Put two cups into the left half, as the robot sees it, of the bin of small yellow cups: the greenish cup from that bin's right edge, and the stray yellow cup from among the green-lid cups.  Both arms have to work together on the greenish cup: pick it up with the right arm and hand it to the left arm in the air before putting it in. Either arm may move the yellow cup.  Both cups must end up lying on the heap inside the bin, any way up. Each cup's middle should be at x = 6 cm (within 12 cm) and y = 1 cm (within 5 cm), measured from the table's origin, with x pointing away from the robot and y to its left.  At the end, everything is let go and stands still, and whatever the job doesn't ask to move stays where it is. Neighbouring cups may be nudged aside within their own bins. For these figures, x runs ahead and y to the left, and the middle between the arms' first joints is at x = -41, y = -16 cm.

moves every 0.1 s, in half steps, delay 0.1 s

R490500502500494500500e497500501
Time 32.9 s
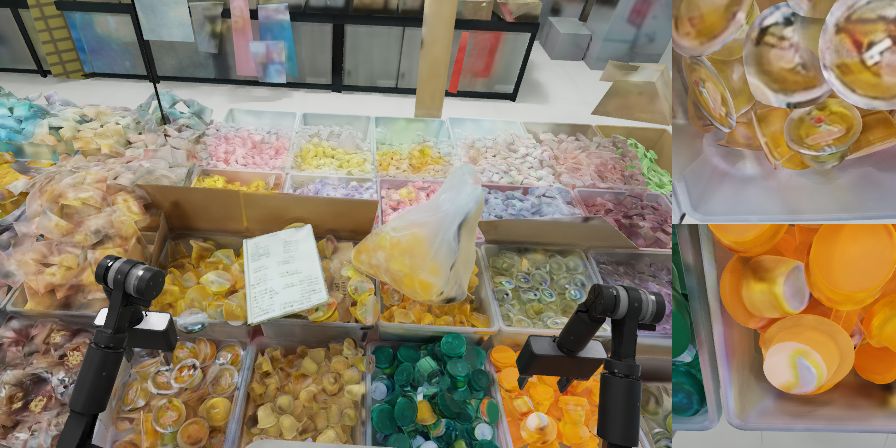C542 R617723374497600498600503496080e625703308 L406723385498600500600502494080e400704319

R469504502502476496500e496500500
R435504505504452495500e488500502
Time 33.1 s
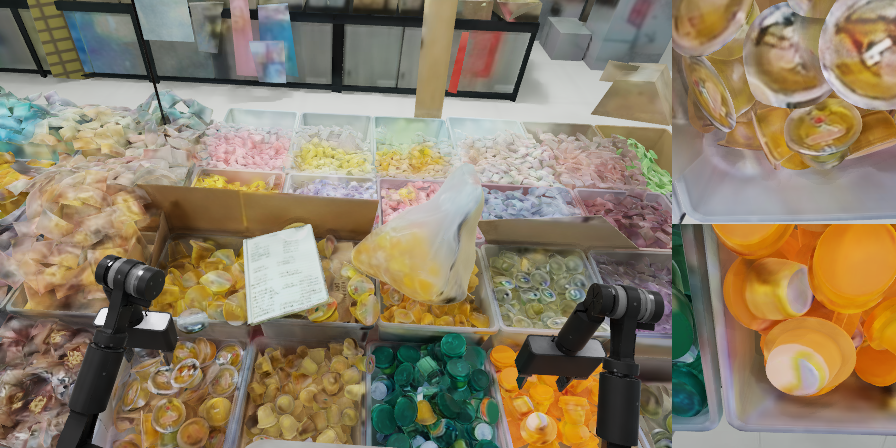C542 R616723374498600499600502501080e625703308 L406723385498600500600502494080e400704319

R405504503507432494500e481498503
R383504498508420491500e479498504
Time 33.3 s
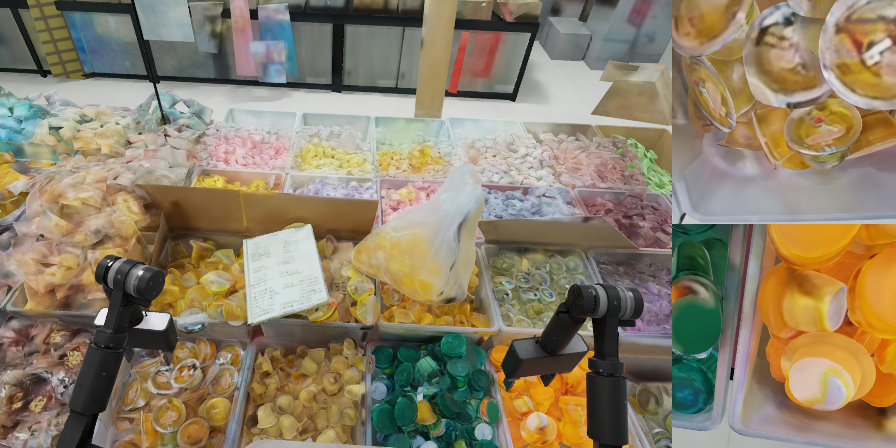C542 R607724375500600501597500523080e623703308 L406723385498600500600502494080e400704319

R368506490508412491500e478496506
R362508478508406491500e478496506
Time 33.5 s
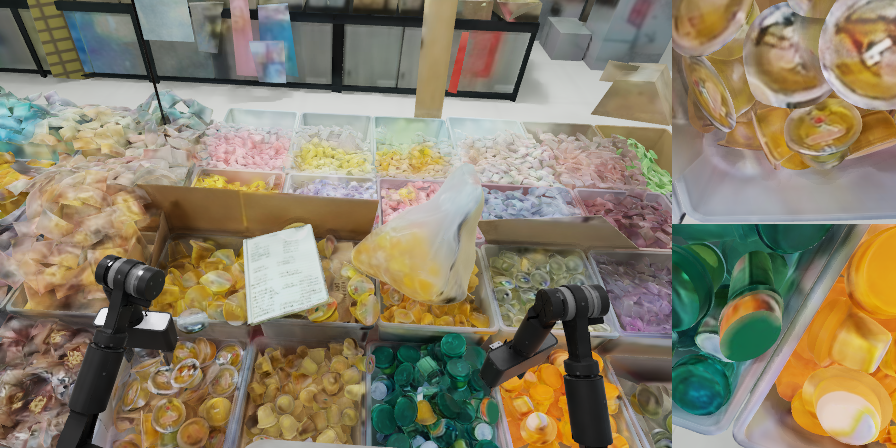C542 R593724375502600506585496552080e621703309 L406723385498600500600502494080e400704319

R367508465509408489500e481496505
R381506458509416489500e482496506
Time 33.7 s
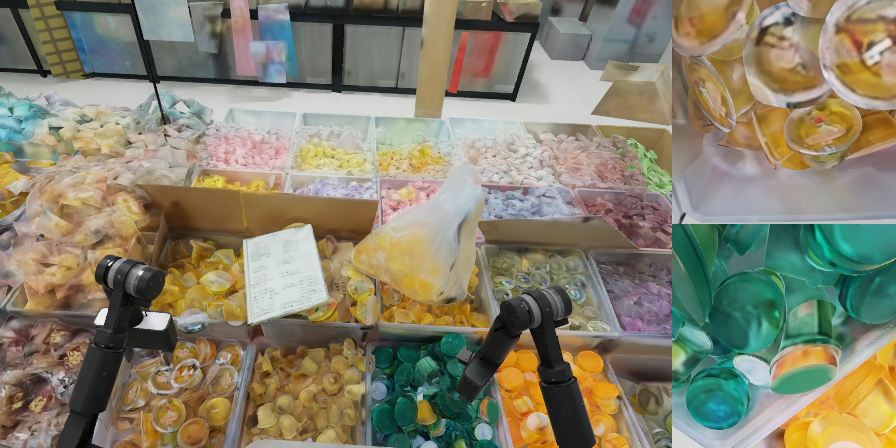C542 R578724373502599510561490578080e618702310 L406723385498600500600502494080e400704319

R402508459507426490500e487496505
R429508463506444492500e491496505
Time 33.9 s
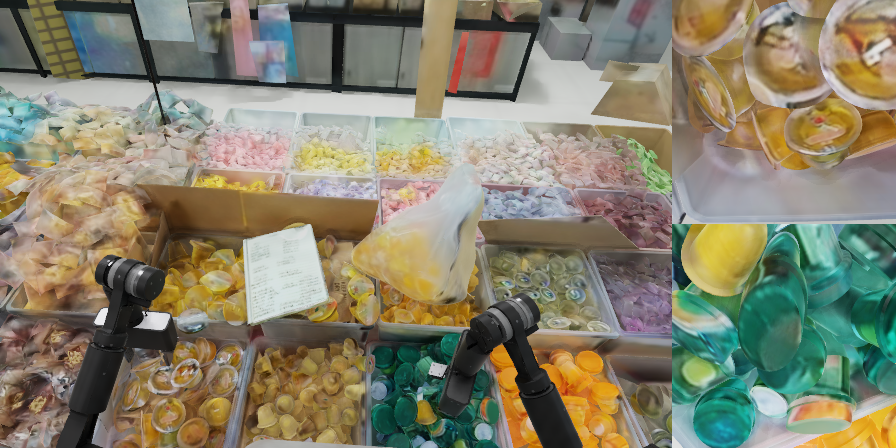C542 R566725369502599515534485593080e616701310 L406723385498600500600502494080e400704319

R461506475502470494500e497498501
R490504487499490497500e500500500
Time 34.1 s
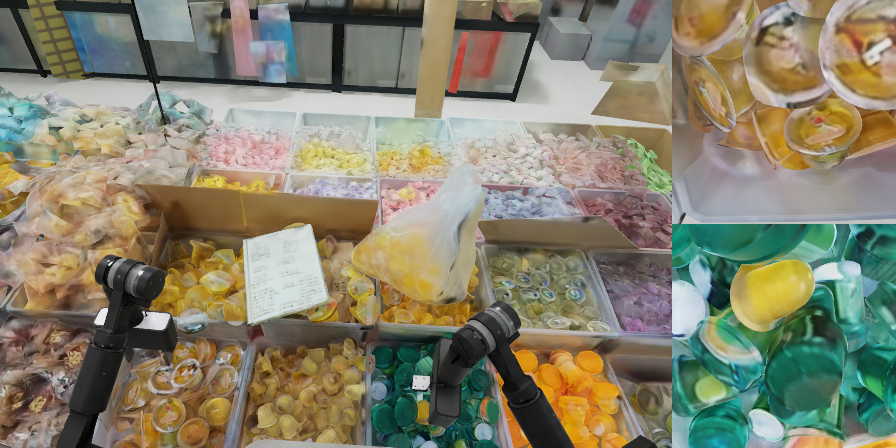C542 R558725366501598517517483597080e615701311 L406723385498600500600502494080e400704319

R503502497
R505504498
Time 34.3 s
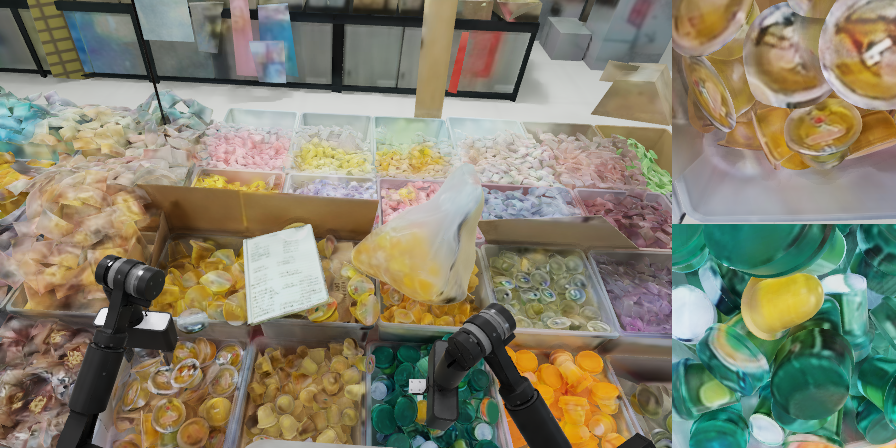C542 R557725365501598518514482597080e615701311 L406723385498600500600502494080e400704319

R505504498
R507504499
R505502498
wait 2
R498522506e503506493
R497560512e508514477
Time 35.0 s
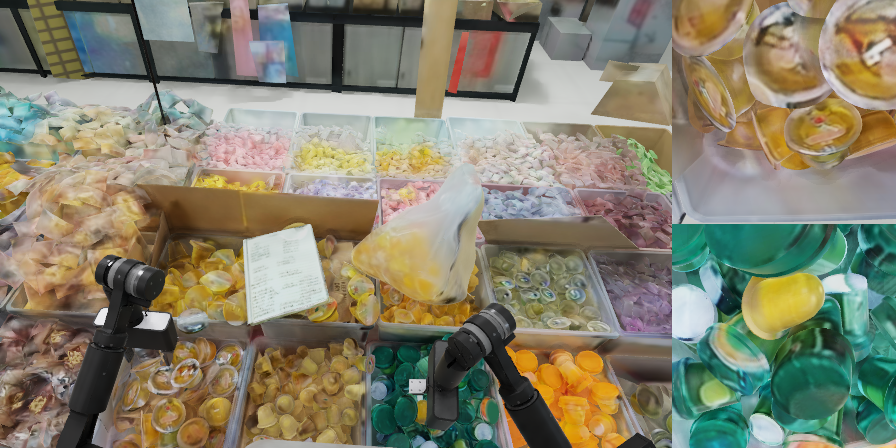C542 R557726365501598518514482597080e615701311 L406723385498600500600502494080e400704319

R499568508e509516473
R503538499e504508484
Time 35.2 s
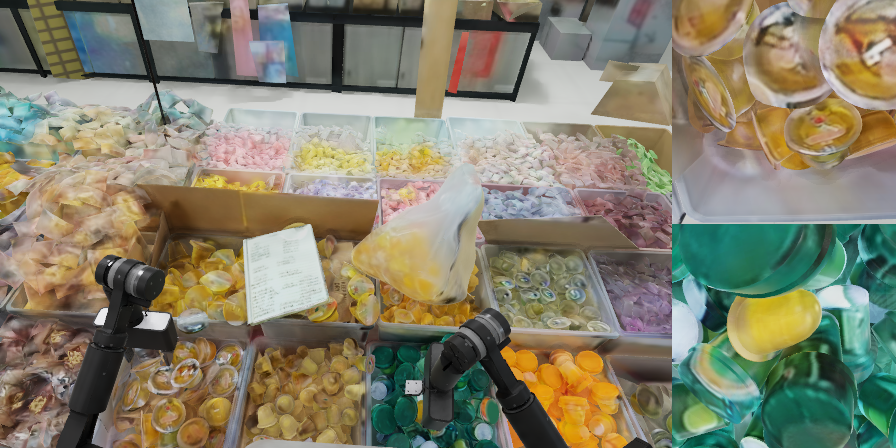C542 R556732367501598518514482597080e616702309 L406723385498600500600502494080e400704319

R502510496
hold
